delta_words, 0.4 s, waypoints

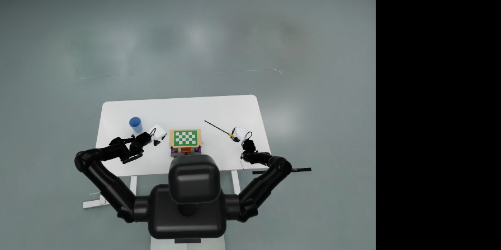R 286 1236 573, -64 70 31, 29 -16 94, 15, tips -45 125 182, -48 164 202, -49 123 148, -68 130 138, -88 137 128. L -162 1124 488, 18 97 -13, 58 0 81, 13, tips 36 116 189, 39 167 199, 43 125 148, 65 130 140, 85 134 133. Camera 1309, 0 88 47, 100 0 0

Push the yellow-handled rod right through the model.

R right 32 up 17 near 9 tipaway 4 ccw 7 tipright 2 close 10t500500500i500500500 L right 53 down 13 away 4 tipnear 3 cw 2 tipright 1 close 2
